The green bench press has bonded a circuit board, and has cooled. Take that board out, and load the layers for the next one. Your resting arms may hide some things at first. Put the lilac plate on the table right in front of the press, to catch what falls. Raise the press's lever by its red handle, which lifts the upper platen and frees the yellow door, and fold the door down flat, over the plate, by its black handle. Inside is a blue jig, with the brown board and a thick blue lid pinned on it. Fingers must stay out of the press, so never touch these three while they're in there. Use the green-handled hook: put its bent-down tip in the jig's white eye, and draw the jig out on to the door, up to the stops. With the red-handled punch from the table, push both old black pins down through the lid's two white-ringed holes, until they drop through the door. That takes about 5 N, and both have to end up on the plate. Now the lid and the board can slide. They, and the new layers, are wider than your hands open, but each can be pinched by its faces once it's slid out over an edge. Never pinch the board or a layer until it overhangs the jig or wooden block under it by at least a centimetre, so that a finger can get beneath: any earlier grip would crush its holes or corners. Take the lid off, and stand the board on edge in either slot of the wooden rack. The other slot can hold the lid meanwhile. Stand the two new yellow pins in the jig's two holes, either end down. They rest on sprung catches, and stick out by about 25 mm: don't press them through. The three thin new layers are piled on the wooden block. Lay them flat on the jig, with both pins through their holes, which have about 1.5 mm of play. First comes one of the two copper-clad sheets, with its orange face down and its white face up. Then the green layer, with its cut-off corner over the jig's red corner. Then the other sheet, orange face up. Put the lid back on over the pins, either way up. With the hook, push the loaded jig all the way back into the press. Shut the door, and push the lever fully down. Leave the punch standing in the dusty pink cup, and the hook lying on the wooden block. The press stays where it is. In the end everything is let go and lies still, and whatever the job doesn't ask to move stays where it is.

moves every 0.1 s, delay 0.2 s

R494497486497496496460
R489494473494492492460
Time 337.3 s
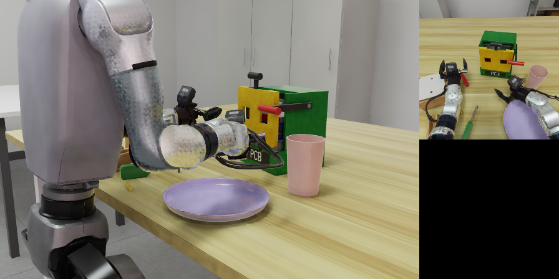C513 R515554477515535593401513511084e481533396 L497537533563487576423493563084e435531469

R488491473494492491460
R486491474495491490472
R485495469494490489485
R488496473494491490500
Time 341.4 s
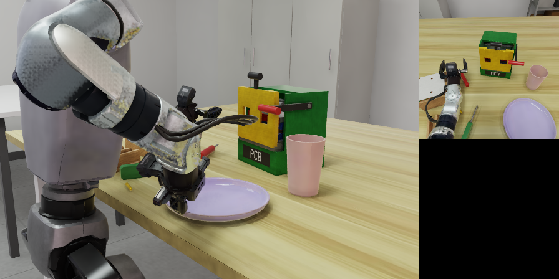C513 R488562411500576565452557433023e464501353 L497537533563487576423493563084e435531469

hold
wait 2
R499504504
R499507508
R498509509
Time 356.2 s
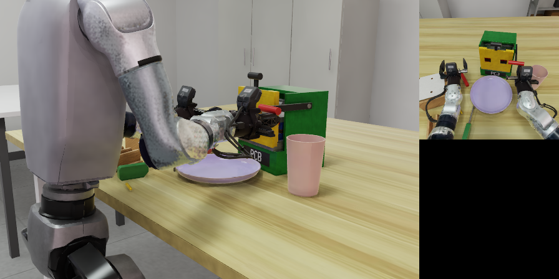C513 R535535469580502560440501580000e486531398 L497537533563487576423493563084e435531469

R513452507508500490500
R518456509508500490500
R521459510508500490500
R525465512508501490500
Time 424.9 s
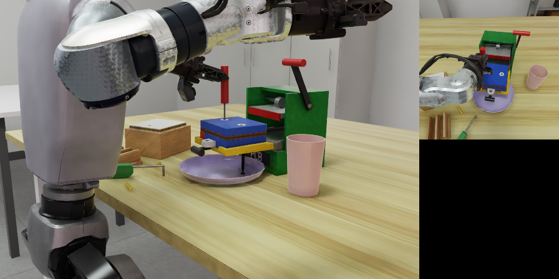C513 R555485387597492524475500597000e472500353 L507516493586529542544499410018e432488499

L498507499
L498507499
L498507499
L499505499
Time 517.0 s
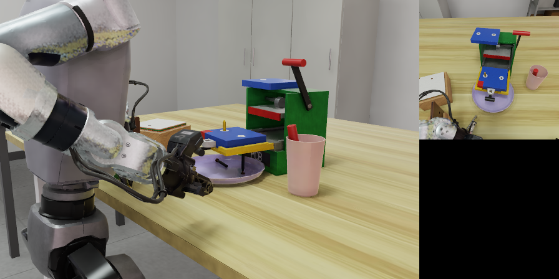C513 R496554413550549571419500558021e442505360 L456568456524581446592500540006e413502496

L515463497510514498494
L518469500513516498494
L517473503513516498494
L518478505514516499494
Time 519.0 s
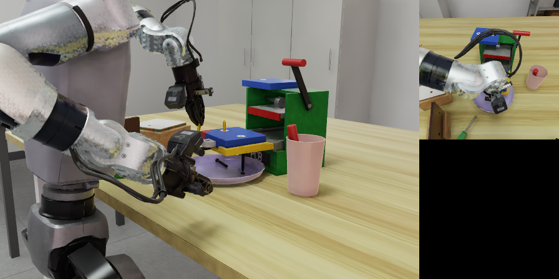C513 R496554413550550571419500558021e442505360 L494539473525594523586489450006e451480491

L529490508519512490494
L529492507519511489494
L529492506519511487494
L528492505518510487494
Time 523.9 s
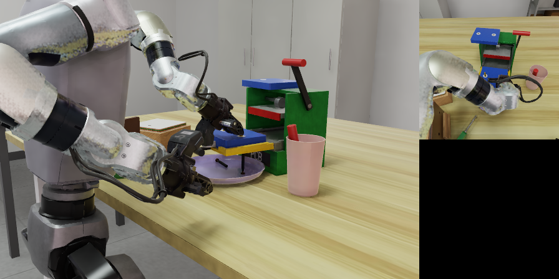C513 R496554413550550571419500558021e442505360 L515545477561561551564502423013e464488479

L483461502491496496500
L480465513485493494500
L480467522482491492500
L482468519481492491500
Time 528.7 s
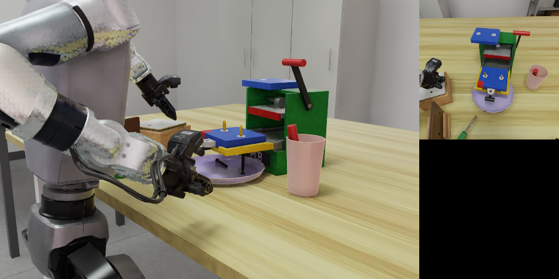C513 R496554413550550571419500558021e442505360 L474545526553579530464489593020e414509494

L500502501
L501498500
L501497500
L501496500
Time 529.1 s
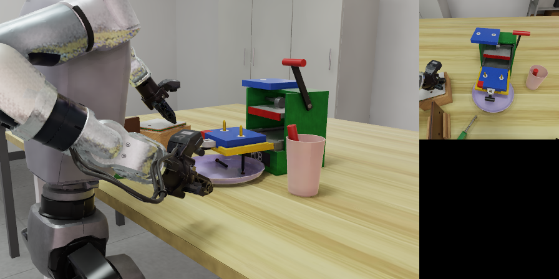C513 R496554413550550571419500558021e442505360 L474547526553580529462492592020e414510494

L502496500
L502496500
L501497501
L501497500
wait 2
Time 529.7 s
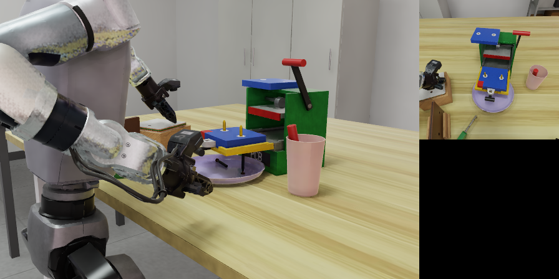C513 R496554413550550571419500558021e442505360 L474547526553579529462491592020e414510494

hold
hold
L499505500
L500509500
L500511501
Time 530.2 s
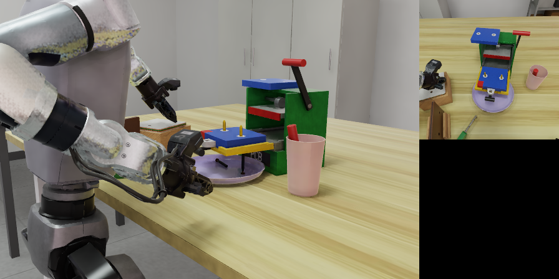C513 R496554413550550571419500558021e442505360 L474546526554579529462492592020e414510494

L500511500
L499508500
L498505501
L491505504
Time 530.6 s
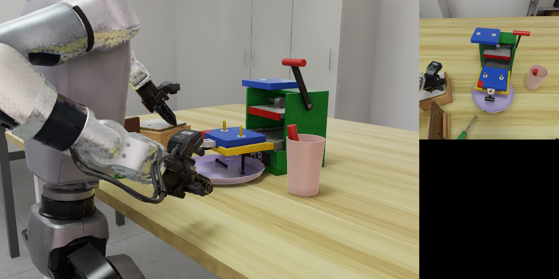C513 R496554413550550571419500558021e442505360 L474549526554579530462491592020e413511493

L484505508
L482505509
L483505509
L484505508
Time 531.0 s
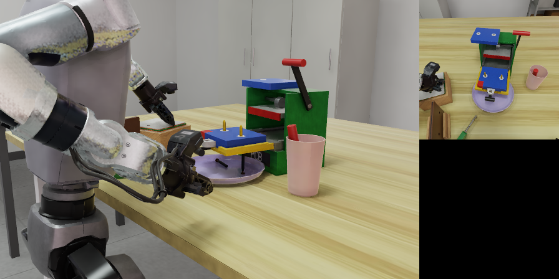C513 R496554413550550571419500558021e442505360 L472549528556578529463492593020e411510493

L483505509
L483505508
L483505509
L487505506
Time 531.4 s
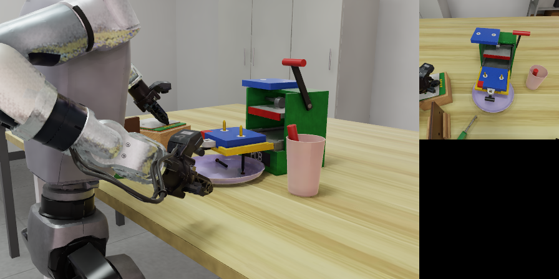C513 R496554413550550571419500558021e442505360 L468549530556578529463492593020e408508493

L491505504
L495501500
L497497499
L498491498
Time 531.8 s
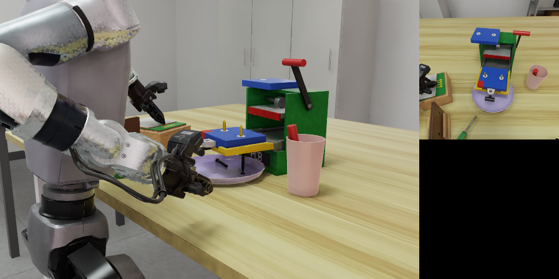C513 R496554413550550571419500558021e442505360 L466549532556578529463492593020e407507493

L501485499
L501488500
L500495500
hold
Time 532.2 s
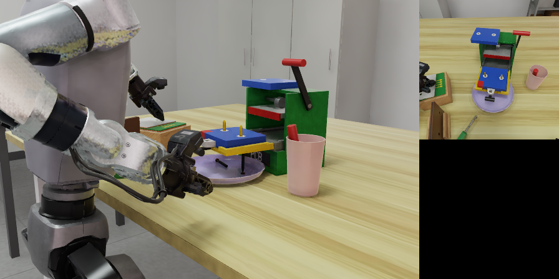C513 R496554413550550571419500558021e442505360 L465546531554579529463491592020e407506493

hold
hold
L491493498509501499500
L482487496517502498500
L482484495522504498500
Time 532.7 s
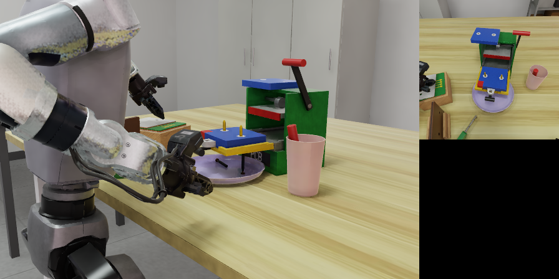C513 R496554413550550571419500558021e442505360 L464545531553579530462490592020e406505493

L488481498524505497500
L489484500525506498500
L487487502525506499500
L488488503525507500500
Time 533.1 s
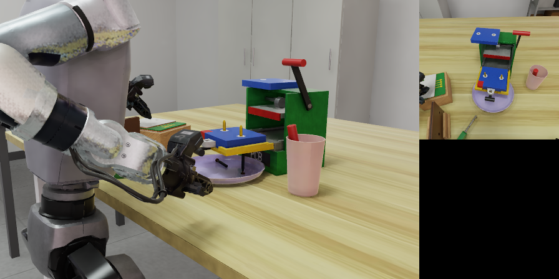C513 R496554413550550571419500558021e442505360 L456543529554572545466470589020e395504487

L488490503525507501500
L488492501525507501500
L487493500525507501500
L486494500525507502500
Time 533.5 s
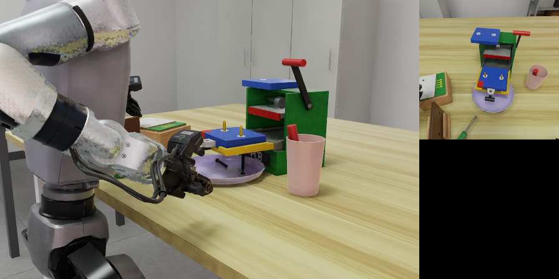C513 R496554413550550571419500558021e442505360 L450541529556558559473446580020e388503480

L486496498524507503500
L484499497523506503500
L483500497522506504500
L482502496522507504500
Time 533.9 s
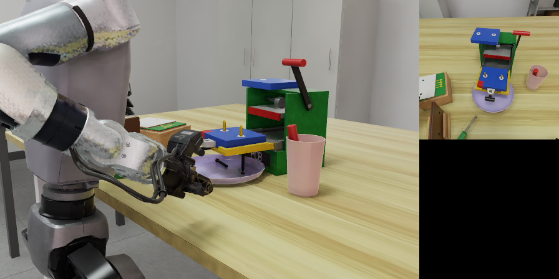C513 R496554413550550571419500558021e442505360 L445539529559541569480424562020e383502475

L482503495522507504500
L481506494521507505500
L481508494521506505500
L481512494520507506500
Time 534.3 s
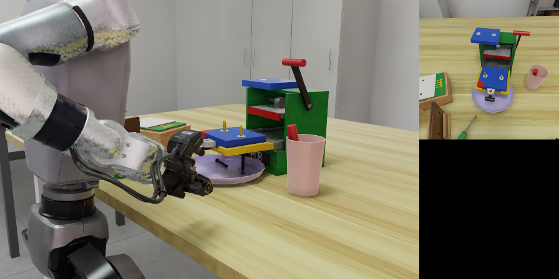C513 R496554413550550571419500558021e442505360 L440537529564521574486409538020e381503471

L482517493520507507500
L486523494515507507500
L489528495510506507500
L491528496506505506500
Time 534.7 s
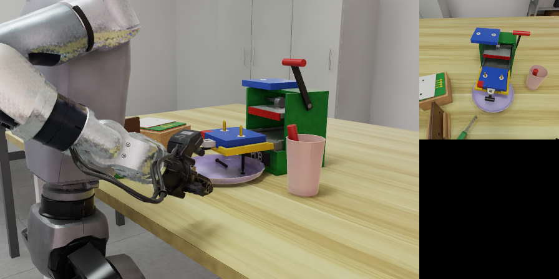C513 R496554413550550571419500558021e442505360 L435539529568504573492401513020e382506470

L492526495504504506500
L492523494503503506500
L493520494501502505500
L496516496500501504500
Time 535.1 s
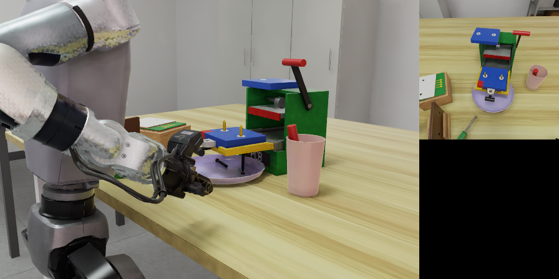C513 R496554413550550571419500558021e442505360 L434544530572498569497400501020e386511472

L499513498499501503500
L501511499498500503500
L501511500498500502500
L499510498497500502500
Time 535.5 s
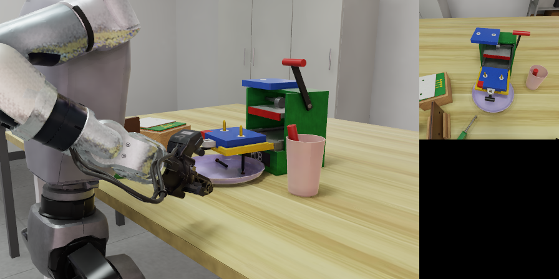C513 R496554413550550571419500558021e442505360 L434547531573498568498400498020e388513473

L497510496497500503500
L496509495497501503500
L497508495498501502500
L496508496498500502500
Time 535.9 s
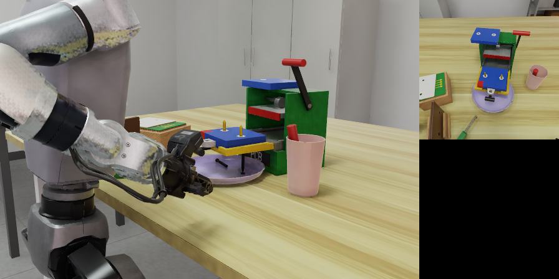C513 R496554413550550571419500558021e442505360 L435547531573498568498400498020e389514473

L496507495
L498506496
L499504497
L500502499
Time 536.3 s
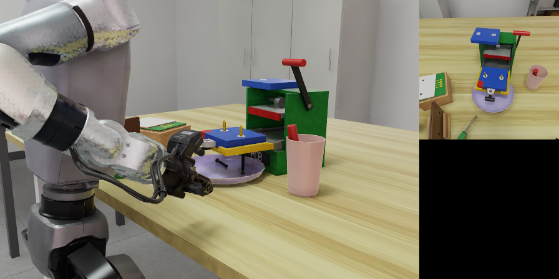C513 R496554413550550571419500558021e442505360 L435548531573499568499400499020e388514473

hold
hold
L505501504
L509500508
L510500509
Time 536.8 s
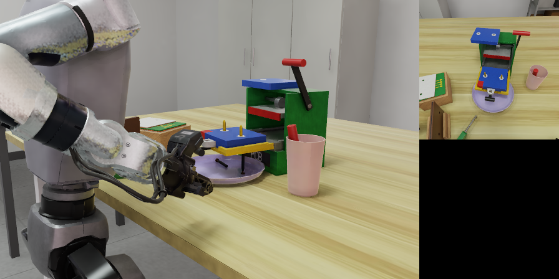C513 R496554413550550571419500558021e442505360 L435549530574500568500400500020e389514473

L506501506
L504501505
L505501506
L506500506
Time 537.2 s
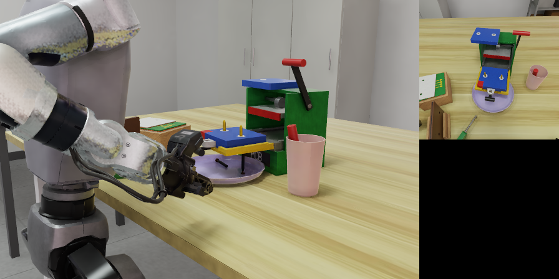C513 R496554413550550571419500558021e442505360 L438549533574500567500400500020e390515475

L506500506
L505500506
L504500505
L502500503499500500494
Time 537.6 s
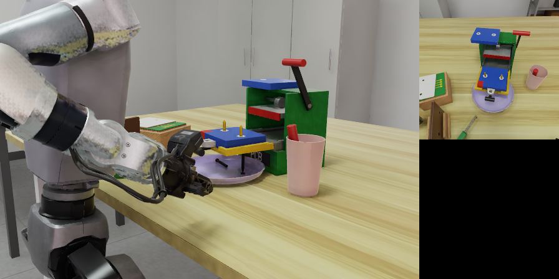C513 R496554413550550571419500558021e442505360 L440549535574500568501400500020e392516476

L501500501499500500494
L501499501500500500490
L501498502500500500491
L501498501500500499493
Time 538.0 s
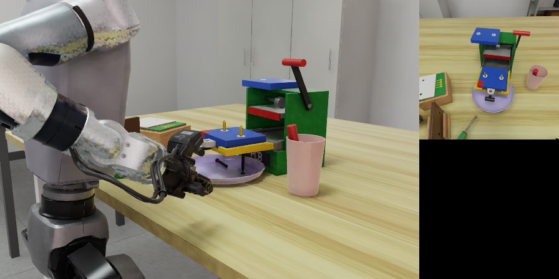C513 R496554413550550571419500558021e442505360 L440550535574502568501400501012e393516476

L501498501500500499495
hold
hold
hold
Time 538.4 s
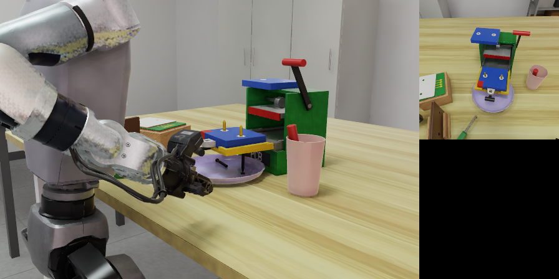C513 R496554413550550571419500558021e442505360 L441549536574500568500400500003e393516477

L500500500500500501504
hold
hold
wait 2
R503488510503494497508 L504489499499503500500
